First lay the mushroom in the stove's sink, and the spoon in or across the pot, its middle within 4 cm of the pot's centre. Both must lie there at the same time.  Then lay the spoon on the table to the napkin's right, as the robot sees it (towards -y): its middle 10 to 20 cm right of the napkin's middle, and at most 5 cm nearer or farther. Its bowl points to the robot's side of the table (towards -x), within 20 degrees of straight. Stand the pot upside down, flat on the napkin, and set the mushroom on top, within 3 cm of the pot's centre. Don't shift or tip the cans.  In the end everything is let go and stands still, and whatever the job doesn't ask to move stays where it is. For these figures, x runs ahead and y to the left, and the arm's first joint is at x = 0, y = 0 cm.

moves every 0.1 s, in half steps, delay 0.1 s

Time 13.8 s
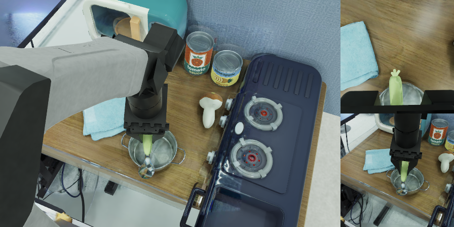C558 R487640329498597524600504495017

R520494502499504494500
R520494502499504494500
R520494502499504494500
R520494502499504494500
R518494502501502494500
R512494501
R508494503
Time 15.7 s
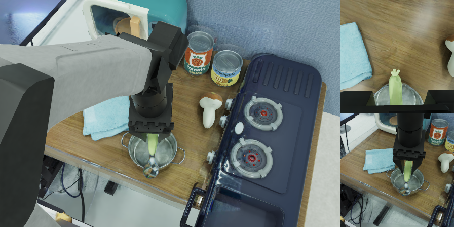C558 R490639329501597524600501493041

hold
hold
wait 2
R500482500506500497500
R500464500511500493500
R503440504522500485500
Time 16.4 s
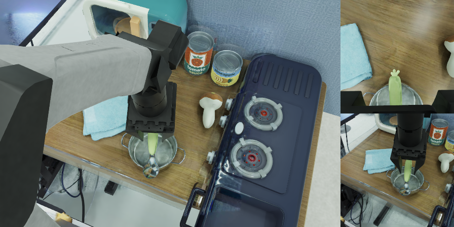C558 R490637329502596526600499493038

R507432505526498481500
R529456512527496473500
R548490518524492467500
R557518513516490466500
R560532501510490465500
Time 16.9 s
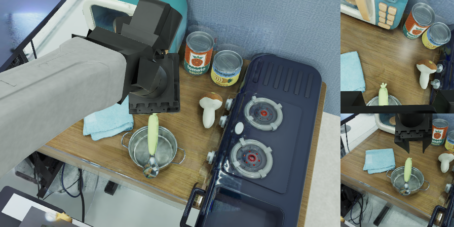C558 R497623338519584551598481494038

R564528504513490463505
R558524503510490465505
R539526493503494476500
R529528489500494480500
R527532491500496482500
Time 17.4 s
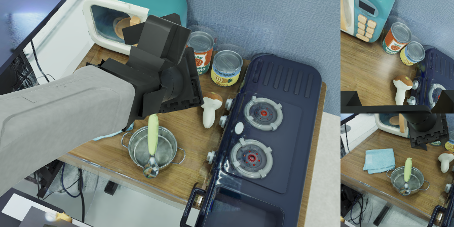C558 R509621344534569564592460495043

R525534491500496484500
R520540488497496490500
R514546486493498493500
R508548485492498497500
R506546487494498497500
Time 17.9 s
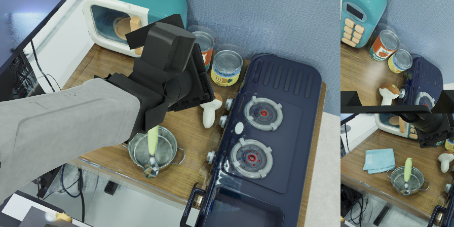C558 R515619347540560570586450494043

R508546485494498497500
R506548487494498497500
R502548484492498499500
R496548483492498503500
R492546481491498505500
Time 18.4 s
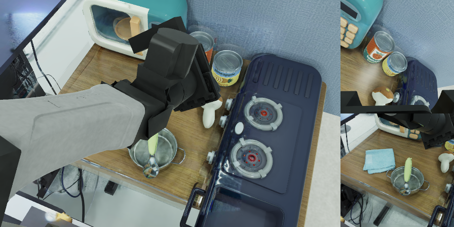C558 R518619348543555572583445493043

R492544481491500507500
R490546481491500507500
R490544483491500507500
R490538485491500505500
R495520493
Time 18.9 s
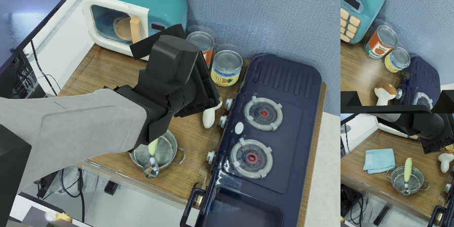C558 R517623346542558570584446494043

R498506498
hold
hold
R502514504498500504500
R503526506493500505500
R505538511491500507500
